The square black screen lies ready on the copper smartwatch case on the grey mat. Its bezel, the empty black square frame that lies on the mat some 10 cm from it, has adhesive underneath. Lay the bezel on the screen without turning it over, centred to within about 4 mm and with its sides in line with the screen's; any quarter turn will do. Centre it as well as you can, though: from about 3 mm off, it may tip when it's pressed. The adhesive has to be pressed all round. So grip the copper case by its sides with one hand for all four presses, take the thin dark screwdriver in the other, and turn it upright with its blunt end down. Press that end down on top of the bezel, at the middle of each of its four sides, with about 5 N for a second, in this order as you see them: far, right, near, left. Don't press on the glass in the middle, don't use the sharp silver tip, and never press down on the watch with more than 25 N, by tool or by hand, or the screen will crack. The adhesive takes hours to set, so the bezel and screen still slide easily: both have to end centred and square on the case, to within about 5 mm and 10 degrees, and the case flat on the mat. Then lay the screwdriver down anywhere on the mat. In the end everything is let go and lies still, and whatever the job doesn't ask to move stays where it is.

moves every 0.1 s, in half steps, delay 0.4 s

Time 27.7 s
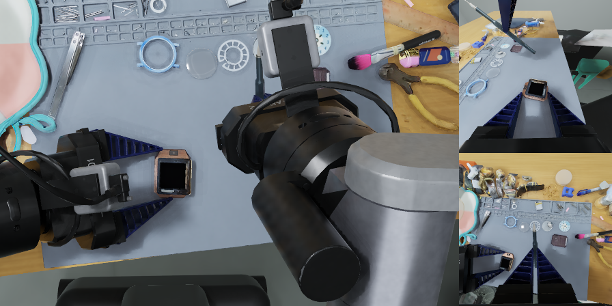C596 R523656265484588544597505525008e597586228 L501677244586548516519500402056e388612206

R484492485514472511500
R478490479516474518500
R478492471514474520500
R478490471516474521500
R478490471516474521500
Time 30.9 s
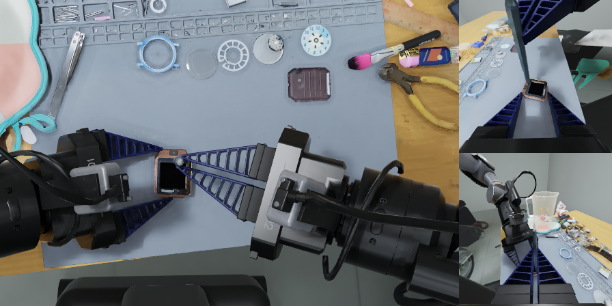C596 R502650248407526526526500596008e616591201 L501677244586548516519500402056e388612206

R503510500
R503508500
R503508500
R503508500
R503508500
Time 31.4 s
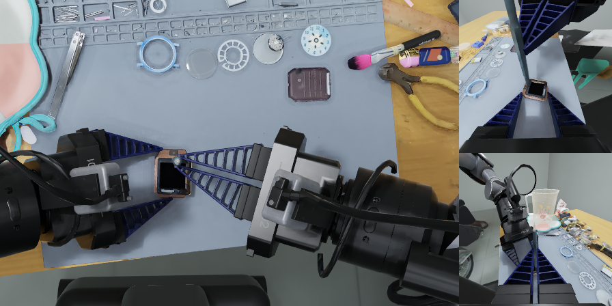C596 R502652248407526526527500596008e615593201 L501677244586548516519500402056e388612206

R503508500
R503508500
R503508500
R503508500
R503508500
R506508500
R506508500
R503506500
R504506501
R504508501
R503508500
R504506501
R504506501
R503504500
R501502501
R501500501
R500498503
R499496501
R499494501
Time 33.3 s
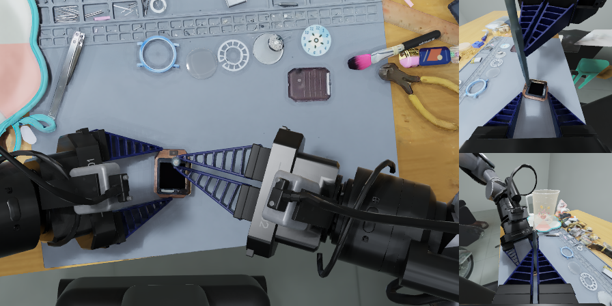C596 R502653248407525525526500597008e615594201 L501677244586549516519500402056e388612206

R499492501
R497492500
R497486500
R497482500
R505476489
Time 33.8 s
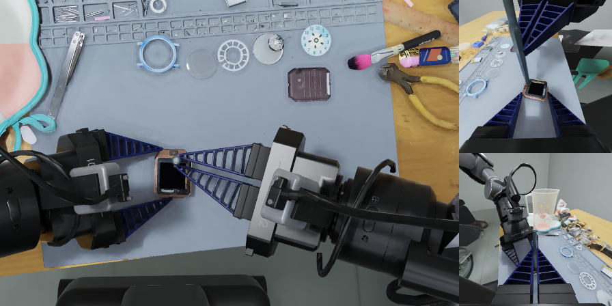C596 R502653248407527526527500596008e615593201 L501677244586549516519500402056e388612206

R515470479
R511480480
R505490486
R505494489
R507494490
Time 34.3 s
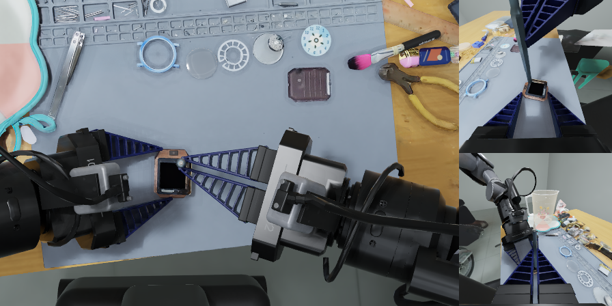C596 R503650247407527526527500596008e616591200 L501677244586548516519500402056e388612206

R501498493
R497500497
R496496501
R496494501
R497494500
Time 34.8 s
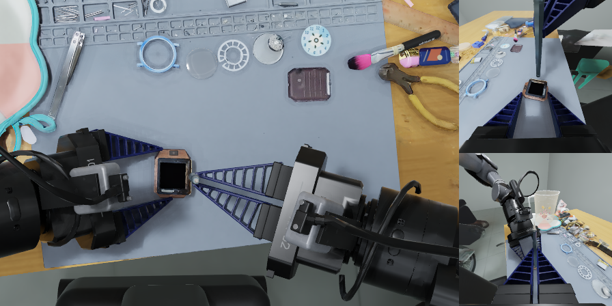C596 R506649244407527526527500596008e618588196 L501677244586548516519500402056e388612206

R497494500
R497494500
R497494500
R497496500
hold
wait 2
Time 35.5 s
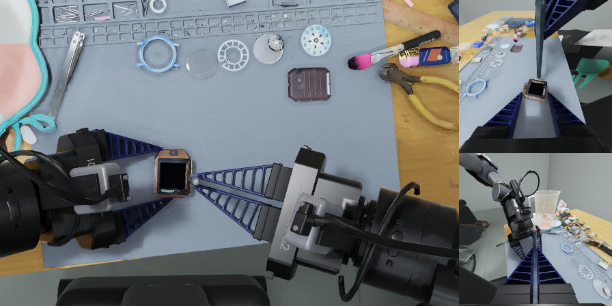C596 R506650243407527526527500596008e618589196 L501677244586548516519500402056e388612206

R499506499
R499512499
R500516500
R500514500
R500512500
R503512500
R506514500
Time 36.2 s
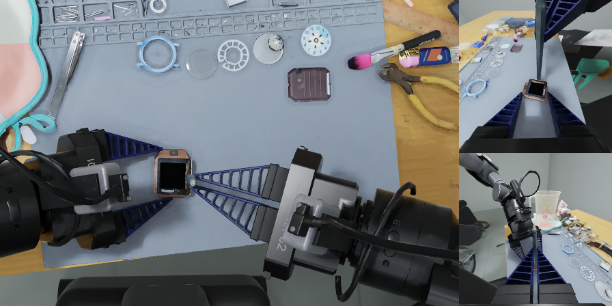C596 R505650243407526526527500596008e618590197 L501677244586548516519500402056e388612206

R506512500
R504510499
R503508500
R503508500
R503508500
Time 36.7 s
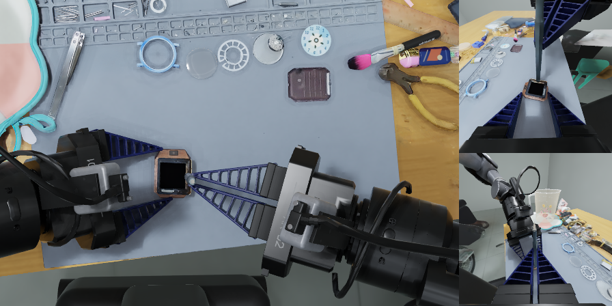C596 R505652243407526526527500596008e617591197 L501677244586548516519500402056e388612206

R504508499
R504508499
R504508499
R503506500
R503506500
R503506500
R503506500
R503506500
R503506500
R503504500
R503504500
R503506500
R503506500
R501502501
R501500501
R499498501
R499496501
R499494501
R497494500
R497492500
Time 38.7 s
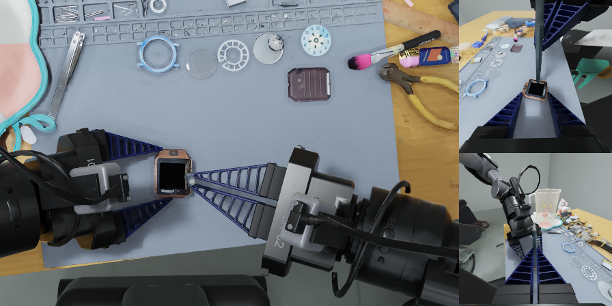C596 R505653243407526525526500596008e617592197 L501677244586549516519500402056e388612206

R499490501
R499484501
R496480501
R489482492
R483486486
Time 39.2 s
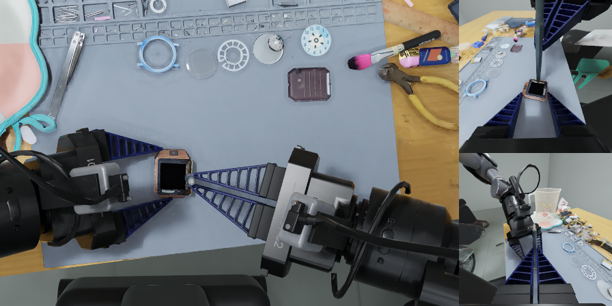C596 R505653243407527526527500596008e617591197 L501677244586549516519500402056e388612206

R484486485
R486488489
R487492490
R486494489
R489492492
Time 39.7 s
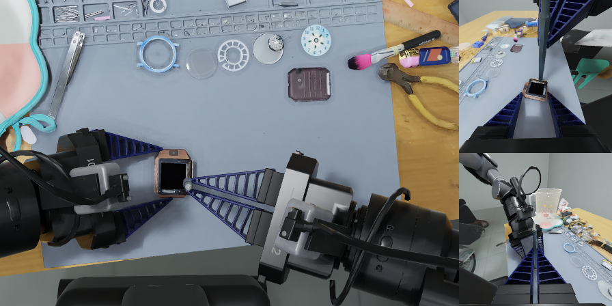C596 R504651242407527526527500596008e618591196 L501677244586548516519500402056e388612206

R493496496
R494500500
R496498501
R497494500
R496494499
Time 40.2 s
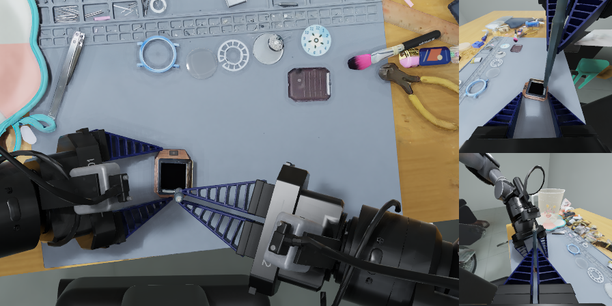C596 R502651239407527526527500596008e617593195 L501677244586548516519500402056e388612206

R496494499
R497494500
R497492500
R497494500
R497496500
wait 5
R499504499
R500506497
R503510500
R504512501
R504510501
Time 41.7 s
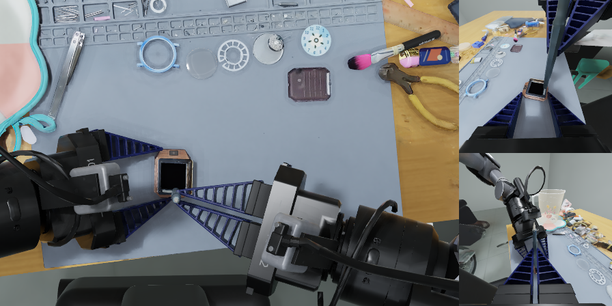C596 R502651239407526526527500596008e617594195 L501677244586548516519500402056e388612206

R504508499
R504508499
R503508500
R503508500
R503508500
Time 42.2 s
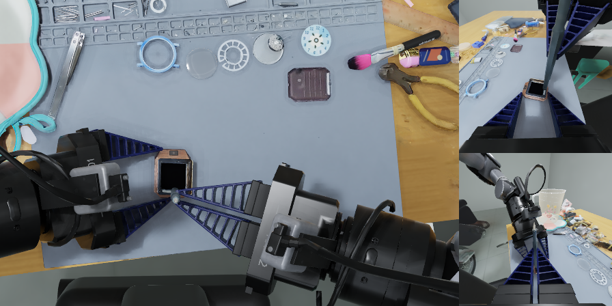C596 R502653239407526526526500596008e617595195 L501677244586548516519500402056e388612206

R503508500
R503508500
R504508499
R503506500
R503506500
R503506500
R503506500
R503506500
R503506500
R503506500
R503506500
R503504500
R501502501
R499502501
hold
hold
R499502501
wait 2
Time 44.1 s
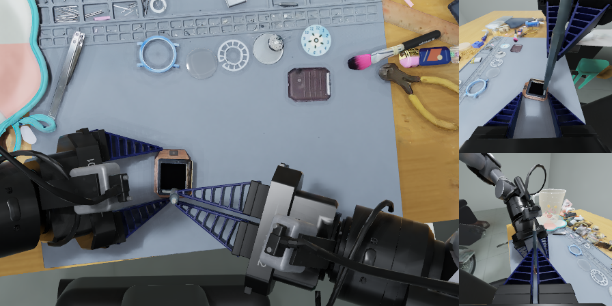C596 R501653239407526525526500597008e617595195 L501677244586549516519500402056e388612206

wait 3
R499500501
hold
R499498501
R499496501
R497494500
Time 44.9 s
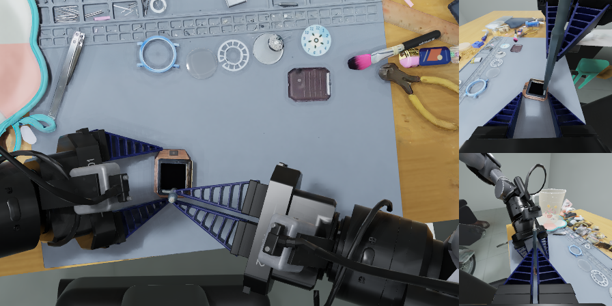C596 R501653239407526525526500596008e617595195 L501677244586549516519500402056e388612206

R497492500
R499488501
R499484501
R497480500
R490480507502498507500
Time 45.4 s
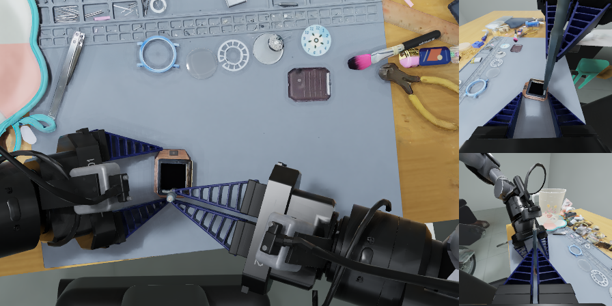C596 R501653239407527526527500596008e617595196 L501677244586549516519500402056e388612206

R485484516502498507500
R489490514500500506500
R489492511
R489494511502500507500
R489494511502498507500
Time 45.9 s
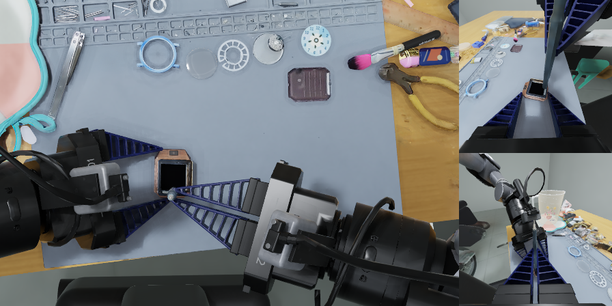C596 R500651240407526526527501596008e617594196 L501677244586549516519500402056e388612206

R494498509
R494502503
R496498499
R496494499
R497492500
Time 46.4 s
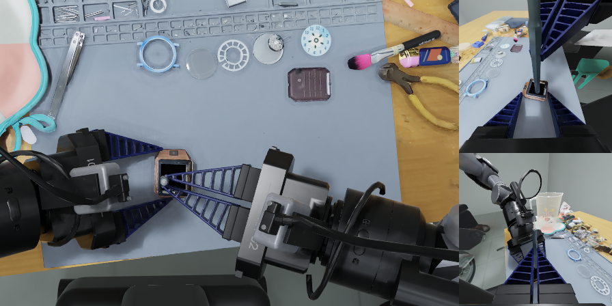C596 R499651243406522526527502596008e615597198 L501677244586548516519500402056e388612206

R497492500
R496492499
R497494500
R497494500
R497496500
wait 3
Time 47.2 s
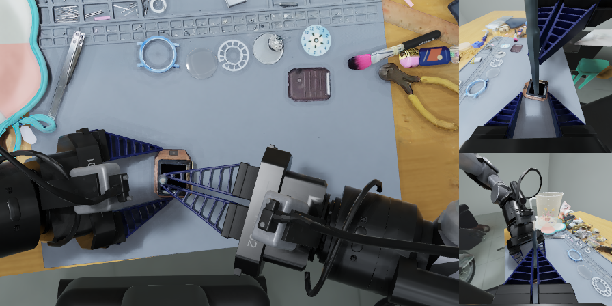C596 R498652243406522525526502596008e615598198 L501677244586548516519500402056e388612206

hold
R503496497
R507494496
R521496487
R532498478
R534500477
R529502481
R524502484
R515502490
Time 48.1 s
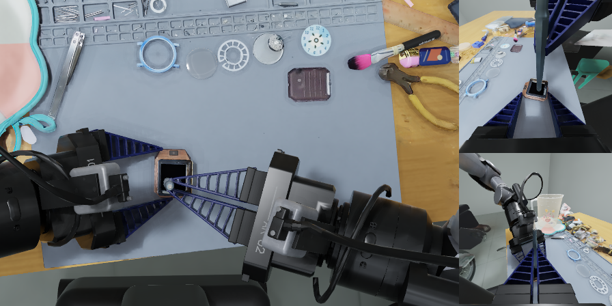C596 R501650242406521525526501597008e616596197 L501677244586548516519500402056e388612206

R511506491
R513508493
R513510496
R507514498
R504518499
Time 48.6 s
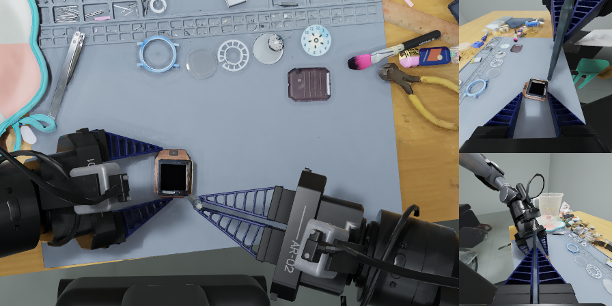C596 R507650238406521525526501597008e619591192 L501677244586548516519500402056e388612206

R503514497
R503510497
R501510499
R501508499
R501506499
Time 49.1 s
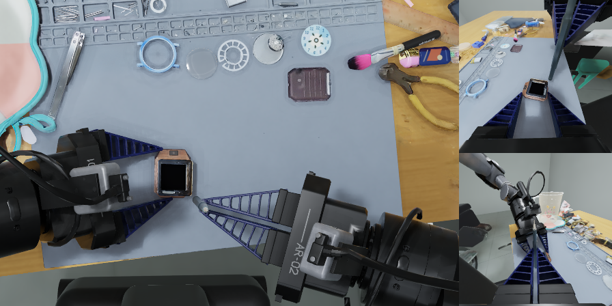C596 R508652237406521525526501597008e619592191 L501677244586548516519500402056e388612206

R501504499
R501504499
R504504499
R503504497
R501504499
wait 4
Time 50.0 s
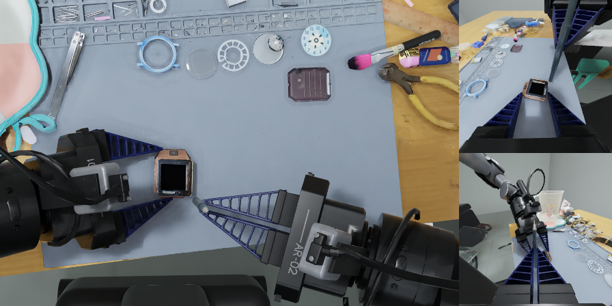C596 R508654237406521525526502597008e619593191 L501677244586548516519500402056e388612206

R503500506
R506500511
R503498514
R502498516
R499498513
R496498507
R494498506
R494500506
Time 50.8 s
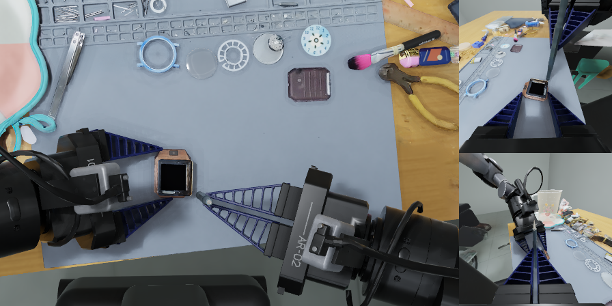C596 R509654239406522525526502596008e618592192 L501677244586548516519500402056e388612206

R493500504
R494498503
R496498501
hold
hold
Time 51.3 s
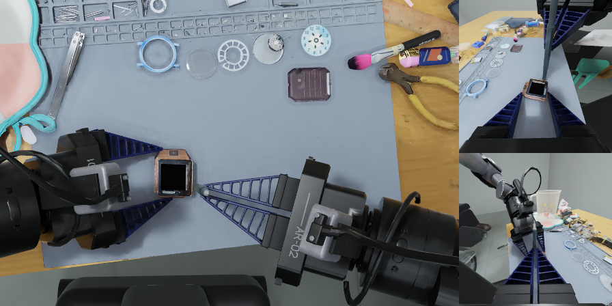C596 R508654241406522525526502597008e618593194 L501677244586548516519500402056e388612206

hold
hold
hold
R497498500
R496498501
R496498501
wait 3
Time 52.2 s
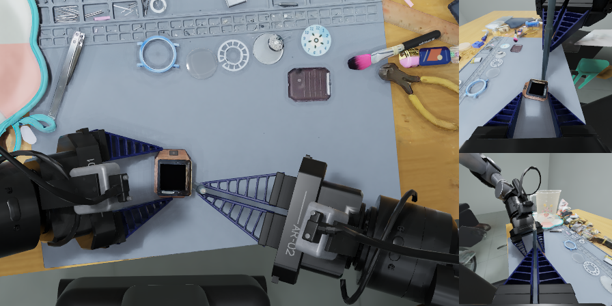C596 R507654241406522525526502596008e618593194 L501677244586548516519500402056e388612206

hold
R503496500
R506494500
R506486500
R503478500
R487478504
R475484506
R469488506501500504500
R470494507
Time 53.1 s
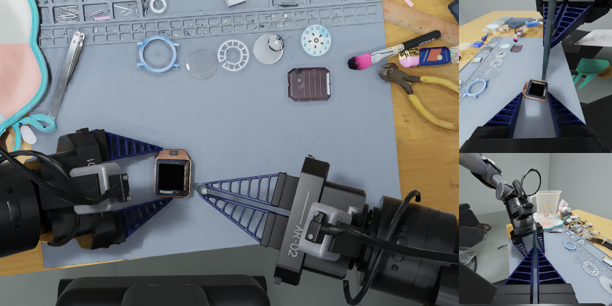C596 R508652241406522525526502597008e618593194 L501677244586548516519500402056e388612206

R477498509
R485498507
R487500504
R487502504500502503500
R486502506
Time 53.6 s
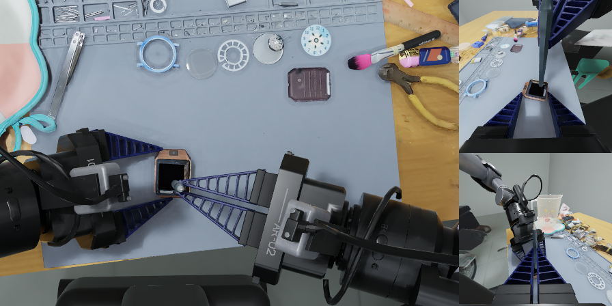C596 R502650242405520525526502597008e617595196 L501677244586548516519500402056e388612206

R492504506
R499506504
R501508504
R501506501
hold
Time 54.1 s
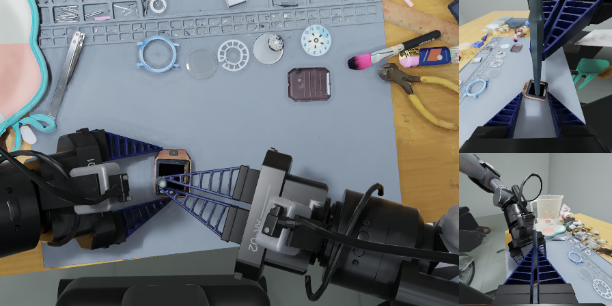C596 R498650243405519526526502596008e615599197 L501677244586548516519500402056e388612206

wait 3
R500504500
R500506500
R503508500
R503510500
R503508500
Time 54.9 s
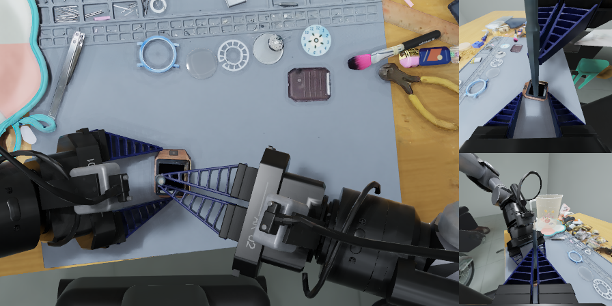C596 R498652243405519526527502596008e615600197 L501677244586548516519500402056e388612206

R503506500
R503506500
R501506501
R501506501
R503506500
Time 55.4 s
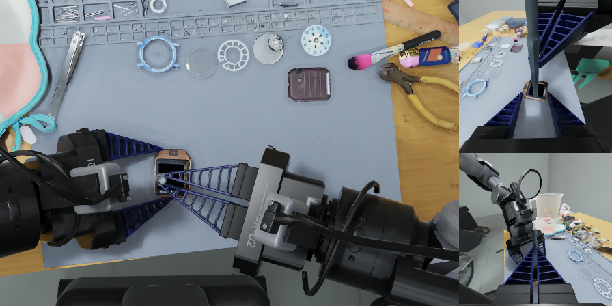C596 R498653243405519526527502596008e615601197 L501677244586548516519500402056e388612206

R503506500
R501506499
R501504499
R501504501
R501504501
R503504500
R503504500
R501504501
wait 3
R501502501
R501500501
R501498501
R500496503
R499494501
R499492501
R499490501
R499488501
R499488501
R497488500
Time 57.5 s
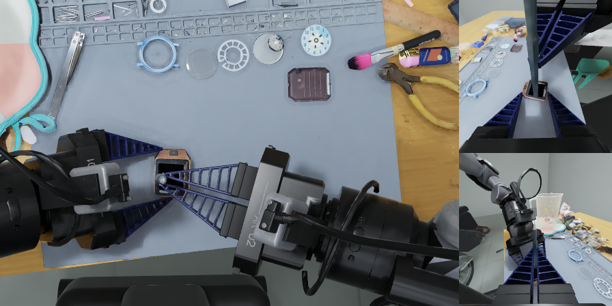C596 R498653243405519526527502596008e615600198 L501677244586549516519500402056e388612206

R496490501
R496490501
R496490501
R496490501
R497490500
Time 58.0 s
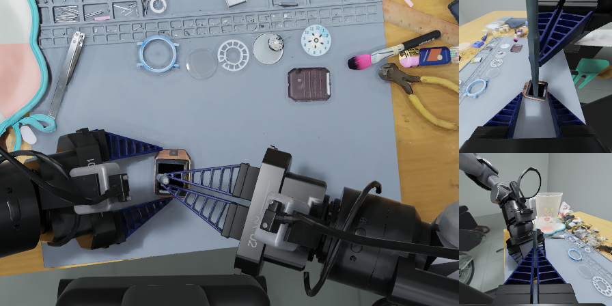C596 R499653244406520526527502596008e615600197 L501677244586549516519500402056e388612206

R497492500
R497494500
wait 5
R501504499
R501508496
R503512497
R506512500
R506512500
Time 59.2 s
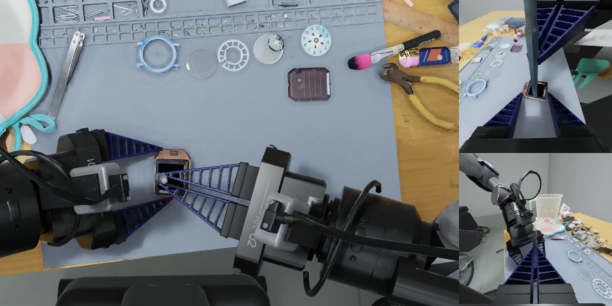C596 R498652244405519526527502596008e615600198 L501677244586548516519500402056e388612206

R504512499
R501508499
R501508499
R503508497
R503508497
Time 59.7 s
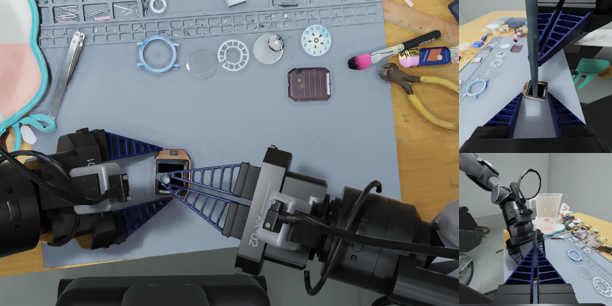C596 R499653244405519526527502596008e615600197 L501677244586548516519500402056e388612206

R501508499
R503508500
R503508500
R503506500
R503506500
R503506500
R503506500
R503506500
R503506500
R503506500
R503506500
R503506500
R503506500
R500502500
R500500500
R501498501
R500496503
R499494501
R499492501
R499492501
R497490503
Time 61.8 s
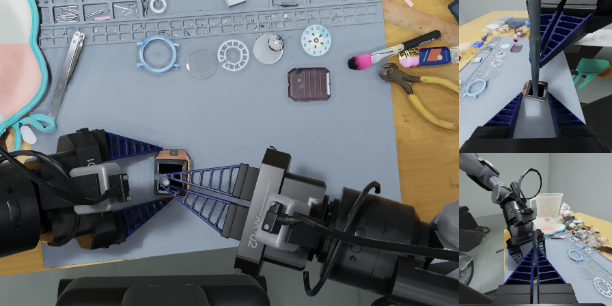C596 R498653243405519526527502596008e615601197 L501677244586549516519500402056e388612206

R500482503
R504476501
R500478500
R496484501
R496488501
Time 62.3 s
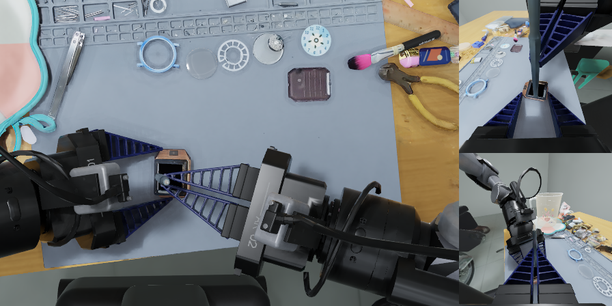C596 R499653243406520526527502596008e615600197 L501677244586549516519500402056e388612206

R496488501
R496488501
R496488501
R496492501
R499496501
hold
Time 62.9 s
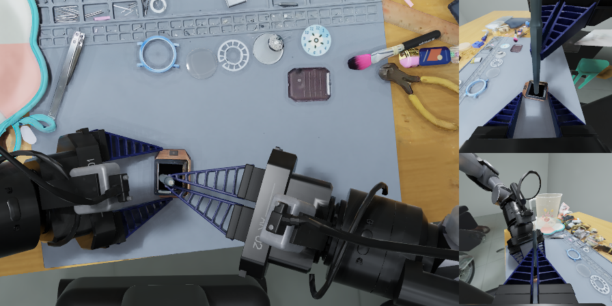C596 R499651243406520526527502596008e616598197 L501677244586548516519500402056e388612206

hold
hold
R507496501499500496500
R516490501496502490500
R527494501491504480500
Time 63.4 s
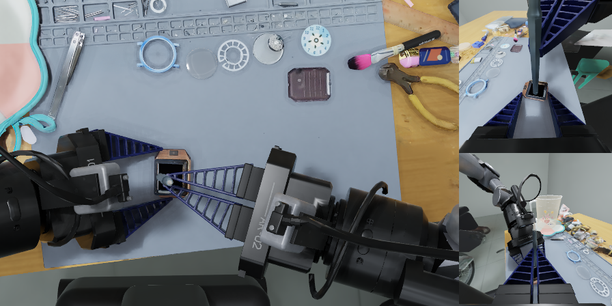C596 R499650243405519526527502596008e616597197 L501677244586548516519500402056e388612206

R533496501487504473500
R530502504484504471500
R527508504485506469500
R528510505487506468500
R528510505484504468500
R533512509484506465500
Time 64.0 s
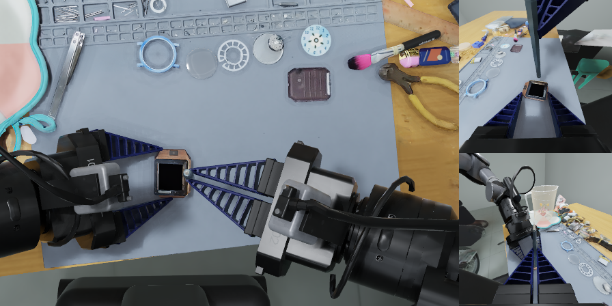C596 R505649245411536527531506595008e617583200 L501677244586548516519500402056e388612206

R538514509484506462500e472442520
R540516505478508459500e473456519
R542516499474506455500e471462524
R541516498475506454500e468472533
R534512505480504461500
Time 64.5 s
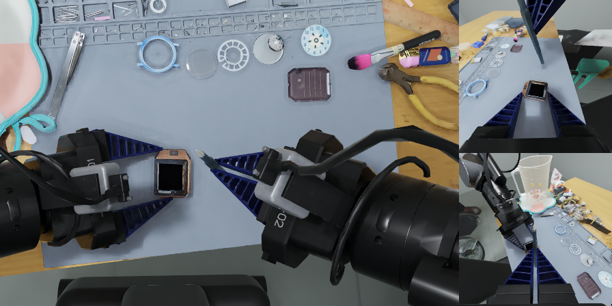C596 R512651247425560526539509592008e610564209 L501677244586548516519500402056e388612206

R526514511484504468500
R528524514487508468500
R527526512487506468500e467520546
R528528508484506468500e467532546
R526528508484508471500
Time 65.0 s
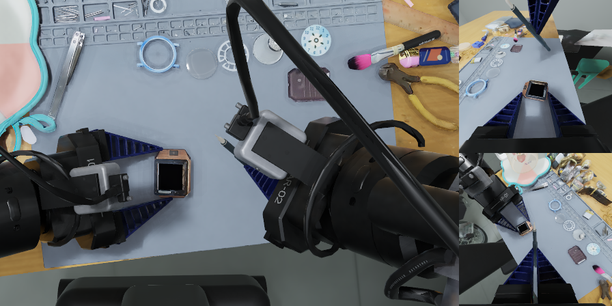C596 R521656248452586516548511587008e603558216 L501677244586548516519500402056e388612206

R527528510485508469500
R528530511484508468500
R530530509484508468500e450540543
R531530511484508468500e454548539
R523528508484508473500
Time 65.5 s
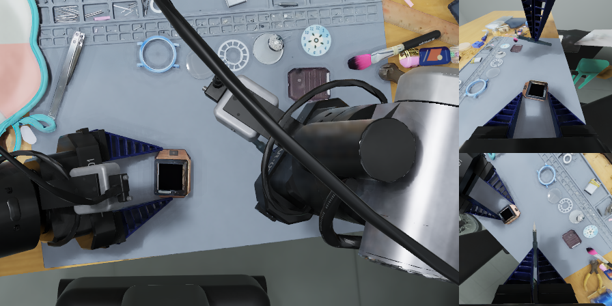C596 R528663249480598504556508582008e592561228 L501677244586548516519500402056e388612206

R516518507491504483500
R516516504494502486500
R516518501493504485500
R513518501493504487500e483536512
R511512500494502492500e496534507
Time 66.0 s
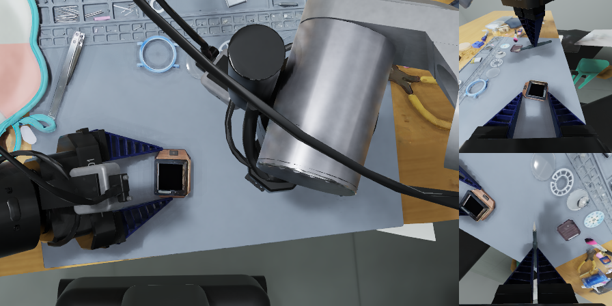C596 R535670251507599491563503578008e578568238 L501677244586548516519500402056e388612206

R503512500
R503514503500500497500
R504516501
R506514500
R506512500
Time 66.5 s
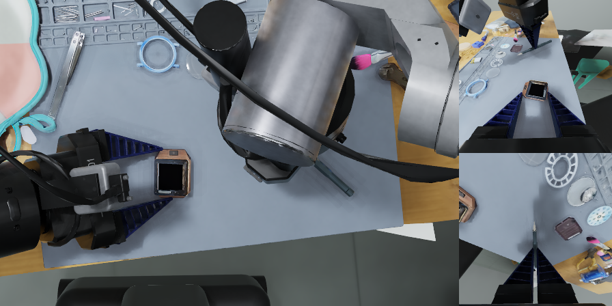C596 R538673252516598485565501576008e574573241 L501677244586548516519500402056e388612206

R503508500e501516501
R503506500e503514500
hold
hold
hold
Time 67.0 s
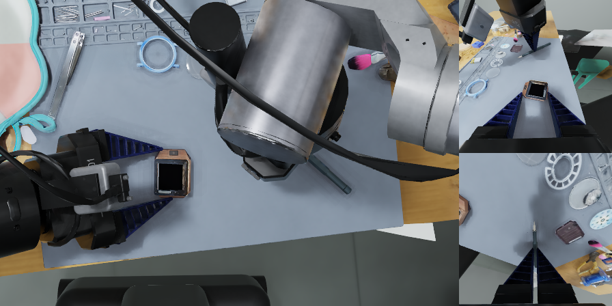C596 R538676252517597485565500576008e573575241 L501677244586548516519500402056e388612206

R503502500499500499523 L500500500500500500519
R503500500499500499523 L500500500500500500519
R500500500500500500513 L500500500500500500511
hold
R499490499 L500490500
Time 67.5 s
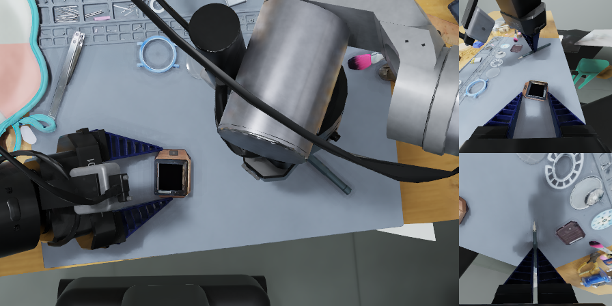C596 R538676252517597485565500576012e573577241 L501677244586548516519500402060e388612206

R500480500 L500480500
R500454500 L493456499
R500434500 L484438499
R497436503 L482442499
R497448503 L482452496
